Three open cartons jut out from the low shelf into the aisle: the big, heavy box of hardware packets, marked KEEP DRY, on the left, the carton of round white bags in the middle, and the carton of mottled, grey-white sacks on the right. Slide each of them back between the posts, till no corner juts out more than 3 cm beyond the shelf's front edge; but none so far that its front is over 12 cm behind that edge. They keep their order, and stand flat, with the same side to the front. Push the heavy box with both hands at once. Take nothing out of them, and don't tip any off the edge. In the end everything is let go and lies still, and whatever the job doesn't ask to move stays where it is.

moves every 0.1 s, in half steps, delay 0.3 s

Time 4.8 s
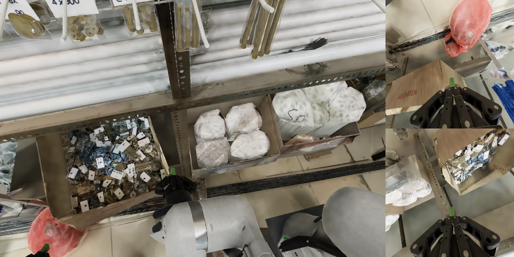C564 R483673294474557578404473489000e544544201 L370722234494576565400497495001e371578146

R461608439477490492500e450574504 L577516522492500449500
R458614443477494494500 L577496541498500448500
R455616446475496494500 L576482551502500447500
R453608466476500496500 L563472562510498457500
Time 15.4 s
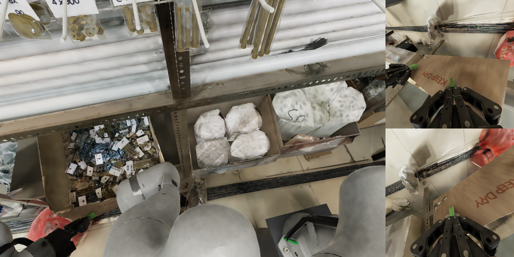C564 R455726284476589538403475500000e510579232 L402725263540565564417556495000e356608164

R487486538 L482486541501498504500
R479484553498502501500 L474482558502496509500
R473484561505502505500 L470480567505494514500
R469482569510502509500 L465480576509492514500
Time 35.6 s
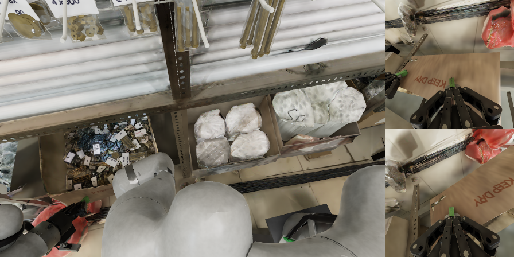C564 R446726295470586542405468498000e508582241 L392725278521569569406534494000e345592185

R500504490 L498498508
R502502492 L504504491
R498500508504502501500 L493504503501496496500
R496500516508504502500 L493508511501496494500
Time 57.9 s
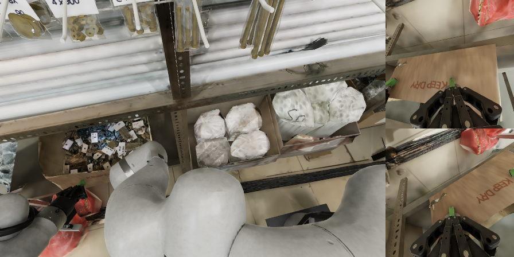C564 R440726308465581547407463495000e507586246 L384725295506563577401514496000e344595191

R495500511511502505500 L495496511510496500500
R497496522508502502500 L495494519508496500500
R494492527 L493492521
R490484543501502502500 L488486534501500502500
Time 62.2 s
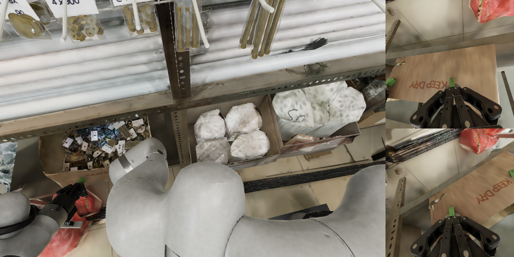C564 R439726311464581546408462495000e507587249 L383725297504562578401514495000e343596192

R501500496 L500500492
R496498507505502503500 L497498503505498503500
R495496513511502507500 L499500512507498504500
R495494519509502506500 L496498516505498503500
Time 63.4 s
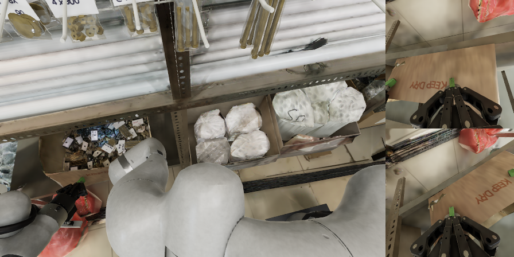C564 R438726311464581546408462495000e507588249 L383725297504562578401513495000e343595194

R503502488 L500502490
R502500490 L499500494
R501500494 L502502492
hold
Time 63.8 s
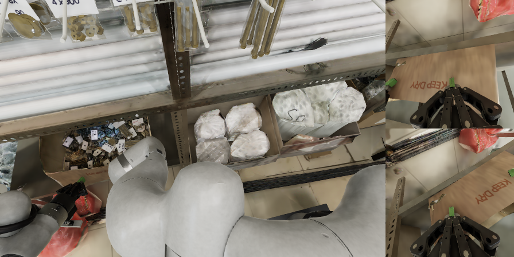C564 R438726311464581546408462495000e507588249 L383725298504562579401513495000e343595194

hold
hold
hold
R517504490499502498500 L507500481496502493540
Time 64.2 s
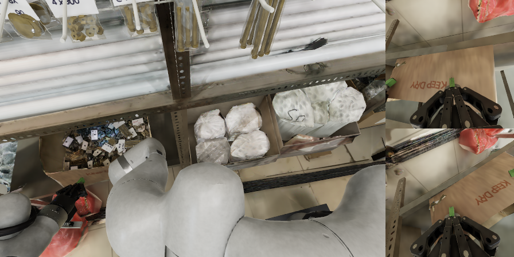C564 R438726311464581546408462495000e507587249 L382725297503561579401513494000e343596192

R538510480499502494500 L511500462493502486540
R566516466498504489500 L513498437489502479540
R582518458498506489500 L514496425488502474540
R601516454499508487500 L518494424488504472540
R610516452497508485500 L514496431490502475540
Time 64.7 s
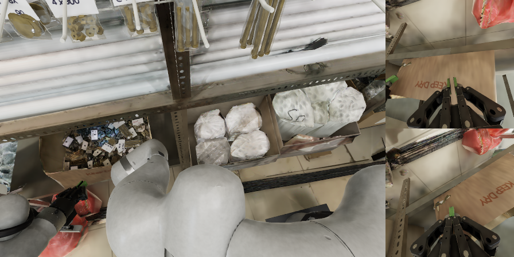C564 R444728308467583545406465496000e507586247 L385726292509564576402520495017e344595190

R614514451497508485500 L514498450492502482540
R614512453499508485500 L509500463493502486540
R618510462499508485500 L504500484496500493533
R619508465499508485500 L500500498499500498524
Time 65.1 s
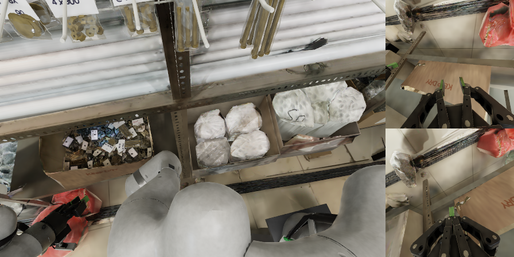C564 R465732298478587545403475502000e508582240 L388725277522568570407537494051e347596178

R619504475500508484500 L501500504500500500516
R623500486502508484500e507492471 L500500500500500500507
R622498496504510484500
R622496504506508485500 Le497492505
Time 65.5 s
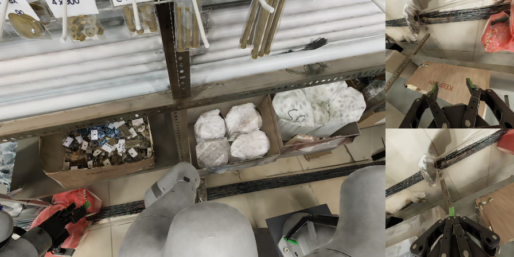C564 R490735290491589545401487508000e510579233 L389725274526568568409541494084e349598173

R621496517506508483500 Le496490507
R622496523506510483500
R621496527506510483500
R620496531508510483500
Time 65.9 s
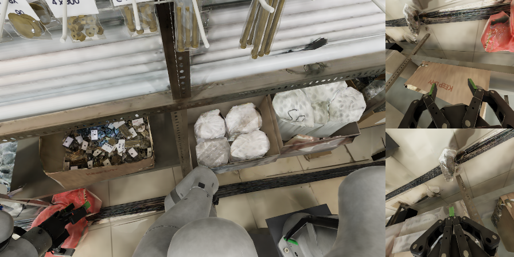C564 R516734290505588547401498514000e511579229 L389725274525568569409541493088e349598174

R606496538507510487500
R588498544507508489500e491516539
R559500545506506493500
R543502543505504495500
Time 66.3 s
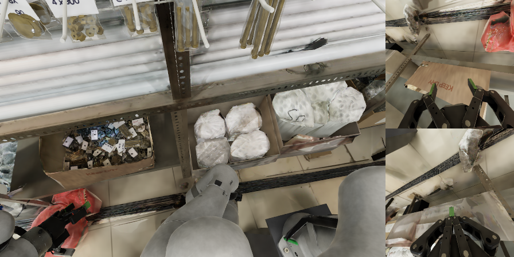C564 R542733296520584550403510521000e510581230 L389725274526568568409541493088e348597175

R515504522
R501502504
R495502497
hold
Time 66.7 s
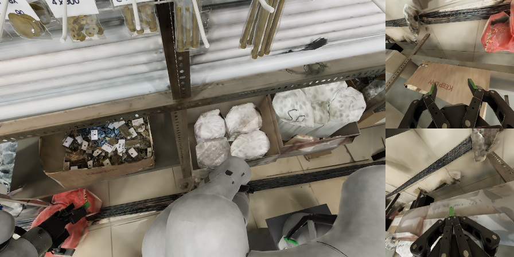C564 R554732304526581553404514525000e508584237 L389725274525568568409541493088e348597175

hold
hold
hold
hold
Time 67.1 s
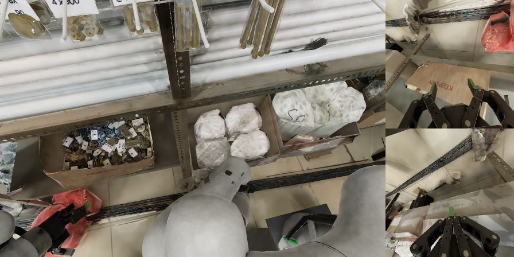C564 R554733304525581553404514525000e508585237 L389725274525568569409541493088e348597175

R497500512
R493500521
R494500527
R494502523502500500500
R494500523e499508506
R494500523
R494500523
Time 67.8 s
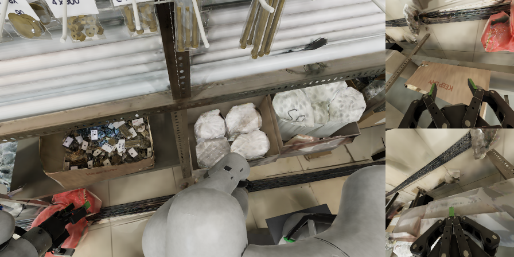C564 R553733308525581553404513526000e508585239 L389725274525568569409541493088e348597175

R494500523502500500500
R496500518
R497498512
R495498511
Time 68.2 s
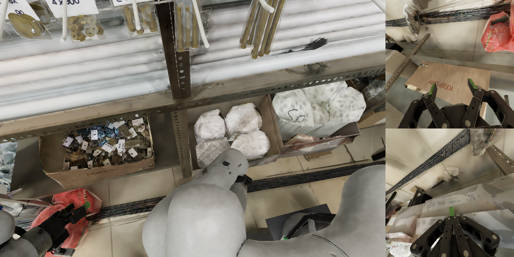C564 R552733313525580555404512525000e508586241 L389725274525568569409541493088e348597175

R496496518
R497498520
R496498526
R495498530
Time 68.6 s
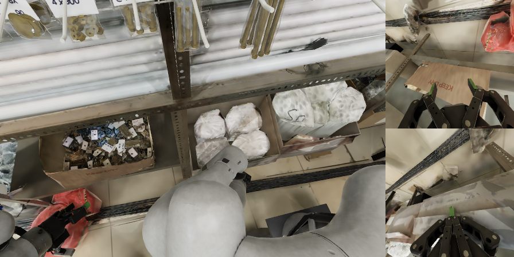C564 R551732315525580555404512525000e507587242 L389725274525568569409541493088e348597175

R494496535
R493496539506498501500
R491496545508498502500
R492496552510496502500
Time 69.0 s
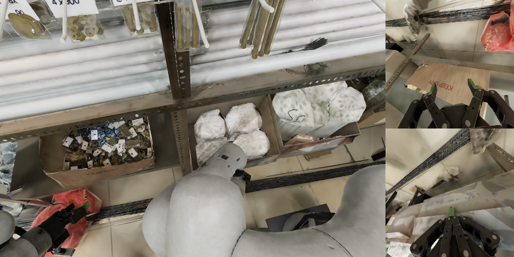C564 R551732315526581553404513526000e507586244 L389725274525568569409541493088e348597175

R491496553510496502500
R490496551507496504500
R491496547507498504500
R500500500500500500500
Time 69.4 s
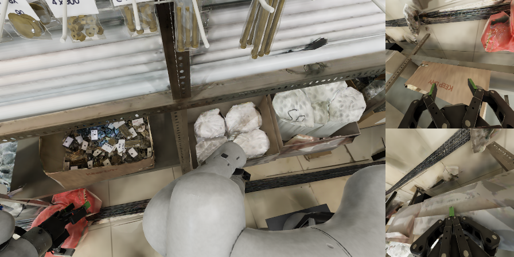C564 R551732317526580554404513526000e507587245 L389725274525568569409541493088e348597175

R500500500
R502500490
R500500492
R496498499503498503500
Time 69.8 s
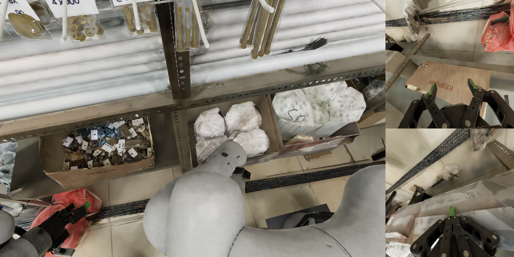C564 R551732318526580554404513526000e507587246 L389725274525568569409541493088e348597175

R491496512507498504500
R494496515
R496494518
R494494525
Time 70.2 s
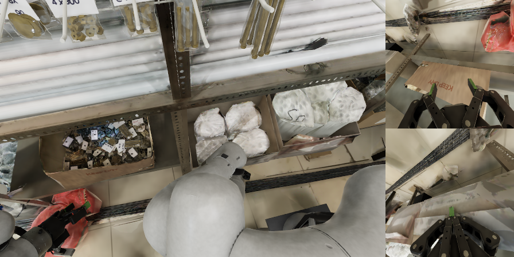C564 R551733318525580555404512526000e507587245 L389725274525568569409541493088e348597175

R492494533
R491494537
R492494543508496502500
R490494549510496502500
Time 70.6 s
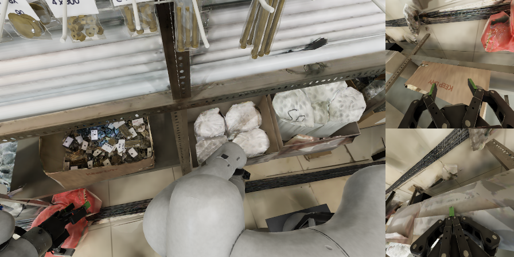C564 R551733318525580555404512527000e507587245 L389725274525568569409541493088e348597175

R500500500500500500500
hold
R502500490
R502500490
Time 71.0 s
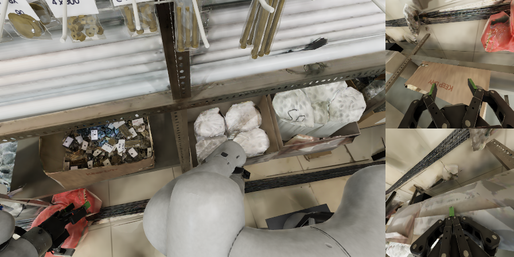C564 R551732318526580554404513527000e507587246 L389725274525568569409541493088e348597175

R500498492
R495496505504498501500
R495496513506496501500
R496496518
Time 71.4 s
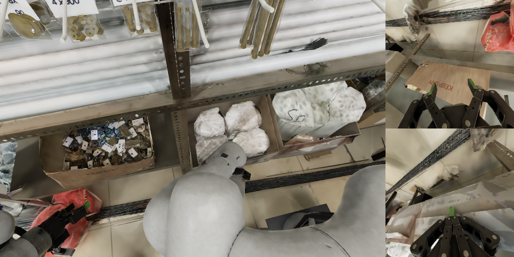C564 R551733317526580554405513527000e507587245 L389725274525568569409541493088e348597175

R498496518
R496494526
R494494534
R493494537
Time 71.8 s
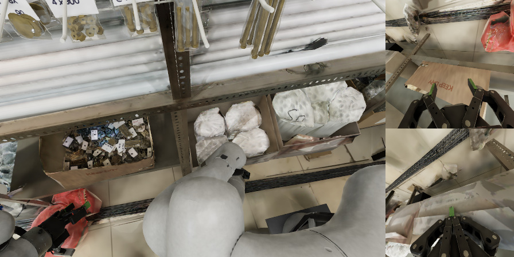C564 R551732318525579556404512526000e507588244 L389725274525568569409541493088e348597175

R494494544507498504500
R493494548509496504500
R500500500500500500500
R500500500
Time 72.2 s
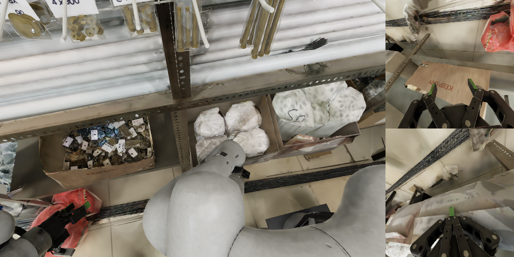C564 R551732319526580554404513526000e507587246 L389725274525568569409541493088e348597175

R502500490
R502500492
R500500492
R496496507504498501500
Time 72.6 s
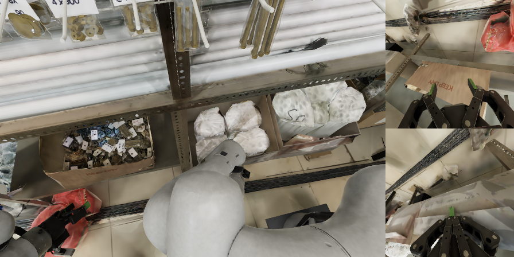C564 R551732319526580554404513526000e507587246 L389725274525568569409541493088e348597175

R494496515508496502500
R497494522506498501500
R496492526
R493490537
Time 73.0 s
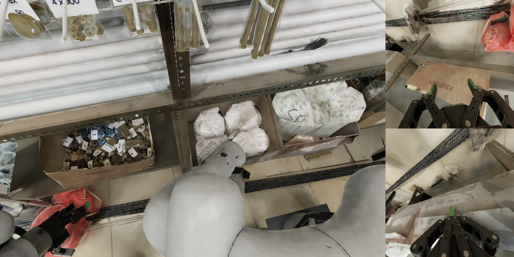C564 R551733319525580555404512526000e507587245 L389725274525568569409541493088e348597175

R492490550504498501500
R490490557508496502500
R490492559510496502500
R500500500500500500500
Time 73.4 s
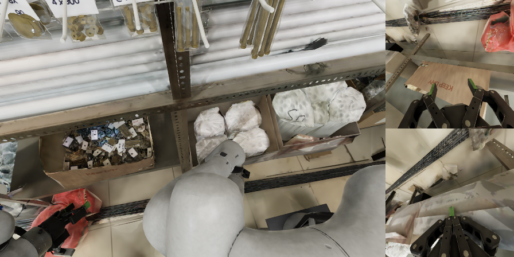C564 R551732319526580554404513526000e507588246 L389725274525568569409541493088e348597175

R500500500
R502500490
R502500490
R496500501504498501500
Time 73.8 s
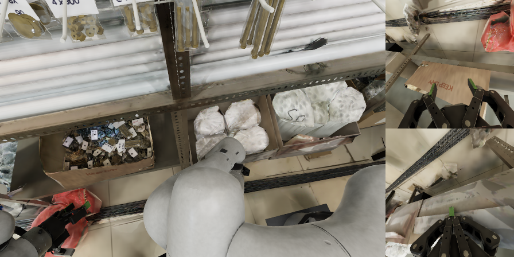C564 R551732321526580554404513527000e507588247 L389725274525568569409541493088e348597175

R490498514507496504500
R493496521505498503500
R494494523
R492492535
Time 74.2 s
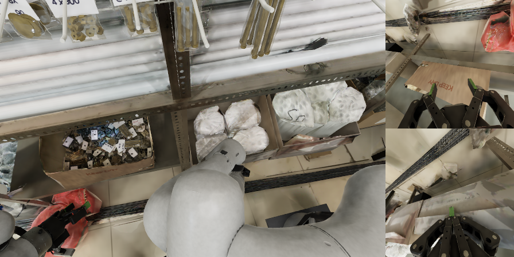C564 R551732321525579555404512526000e507588247 L389725274525568569409541493088e348597175

R490490549506498501500
R489490557508498502500
R488492561510496502500
R489494555508496502500
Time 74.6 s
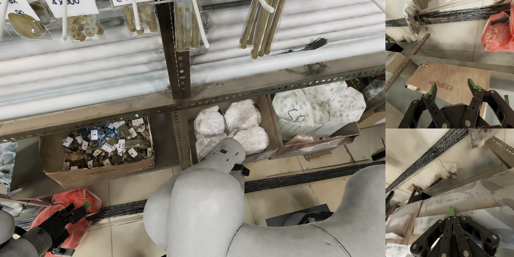C564 R550732322525580555404512526000e507588247 L389725274525568569409541493088e348597175

R489496553508496502500
R489496557510498502500
R488496561510498502500
R488496561509496504500
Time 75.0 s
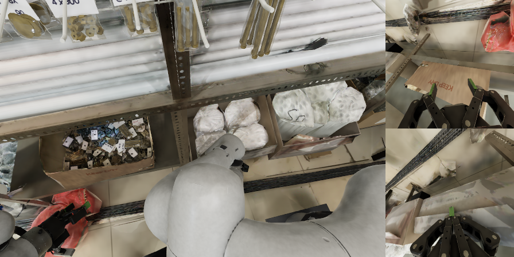C564 R550731326525579556404511526000e507588249 L389725274525568569409541493088e348597175

R500500500500500500500
R500500500500500500500
R495498495
R499498498
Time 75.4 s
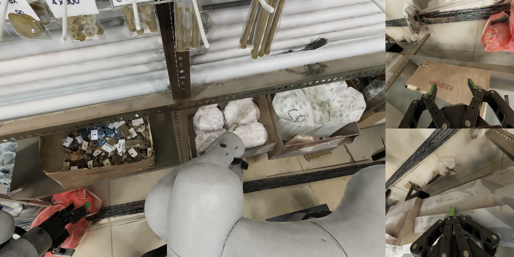C564 R550732329525578557404511527000e507589250 L389725274525568569409541493088e348597175

R501500494
R497502505504498501500
R496504516506498501500
R495500521
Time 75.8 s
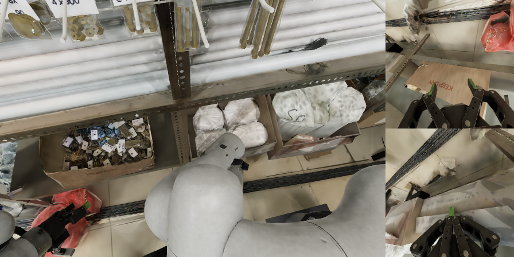C564 R550732328525578557404511527000e507589249 L389725274525568569409541493088e348597175

R492494523
R490490535
R489490547503498503500
R487490554507496504500
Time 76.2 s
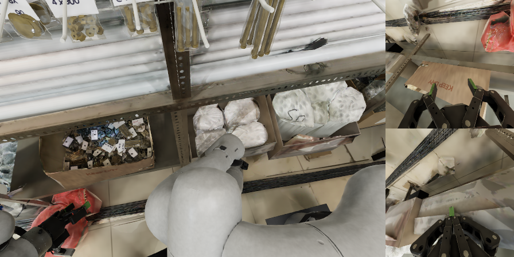C564 R550732329524577559404510526000e507591249 L389725274525568569409541493088e348597175

R500500500500500500500
R500500500500500500500
hold
hold
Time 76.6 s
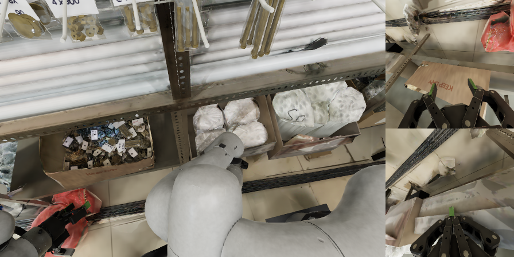C564 R550732330525578558404511527000e507591250 L389725274525568569409541493088e348597175

R499498506504498501500
R494498515505496503500
R492496523
R491492531
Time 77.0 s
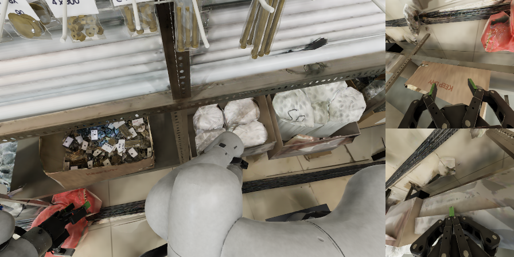C564 R550732330525578558404511527000e507590250 L389725274525568569409541493088e348597175

R490490543504498501500
R487488554507498504500
R485490562509498504500
R487492563511496505500
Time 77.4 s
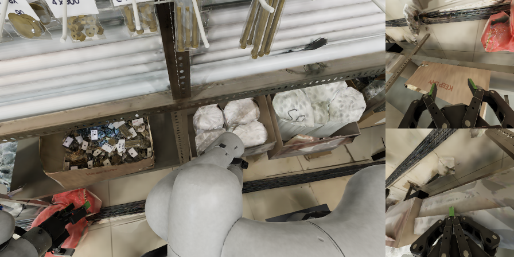C564 R550732330524578558404510526000e507590250 L389725274525568569409541493088e348597175

R500500500500500500500
R500500500
R503500488
R500498492
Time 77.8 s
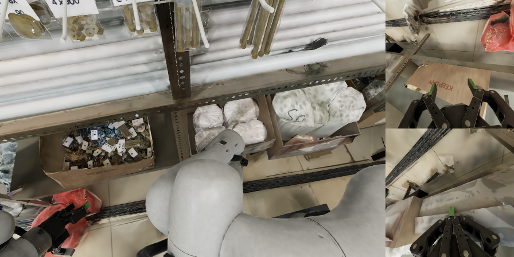C564 R550732333524577559404509527000e507590252 L389725274525568569409541493088e348597175

R499498494
R492498506505498503500
R490500514507496504500
R491498519506496501500
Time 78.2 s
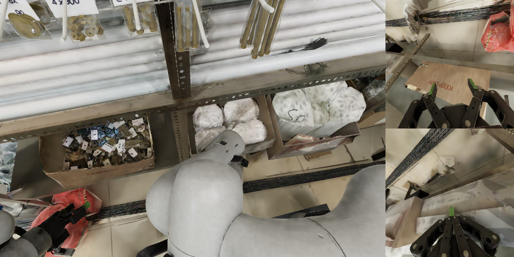C564 R550732332524577558404510527000e507590251 L389725274525568569409541493088e348597175

R492494523
R490492535
R489490547506498501500
R487490554509496504500
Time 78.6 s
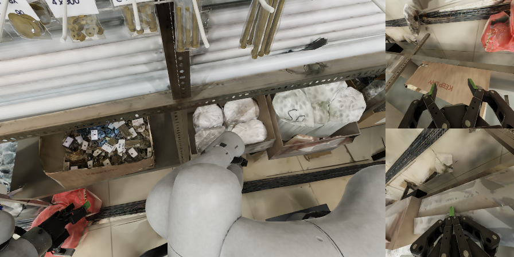C564 R549732333522576561404508525000e507591250 L389725274525568569409541493088e348597175

R500500500500500500500
R500500500
R501500488
R501500488
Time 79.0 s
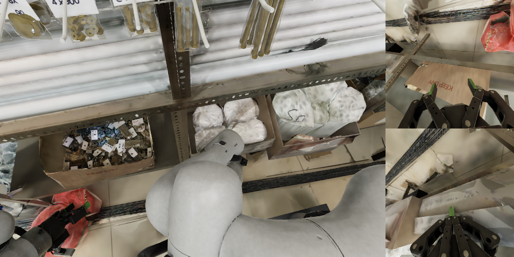C564 R549732334523577560404508526000e507591251 L389725274525568569409541493088e348597175

R497500493
R497498505504498501500
R494500515507496504500
R493496521506498501500
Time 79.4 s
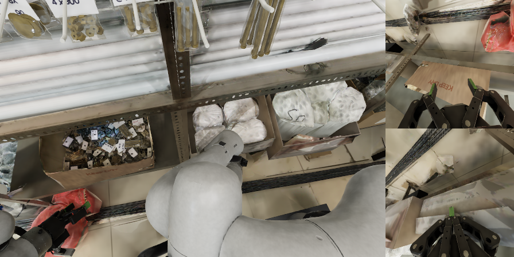C564 R549732333524577559404509526000e507591251 L389725274525568569409541493088e348597175

R495494521
R492490533
R492490543505498503500
R490490551507496504500
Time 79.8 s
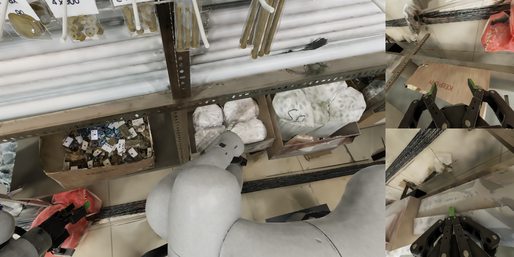C564 R548732334522576561404507526000e507592250 L389725274525568569409541493088e348597175

R489492557509496504500
R489492553510496502500
R487494553510496502500
R488494559512496503500
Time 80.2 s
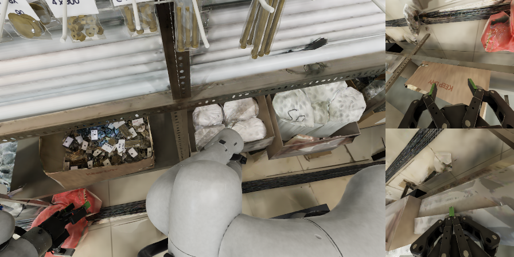C564 R548732336522576561404507526000e507592252 L389725274525568569409541493088e348597175

R487494563511496505500
R500500500500500500500
R500500500500500500500
R493496503
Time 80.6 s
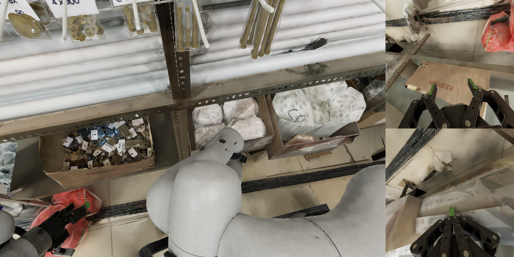C564 R548732338522575562404507526000e507592252 L389725274525568569409541493088e348597175

hold
R501504502
R496506516502498500500
R495502521
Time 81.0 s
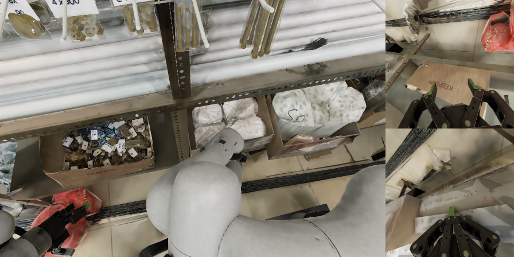C564 R548731338522575563404506526000e507592251 L389725274525568569409541493088e348597175

R496498524
R492492533
R492492543504498501500
R490492549508498502500
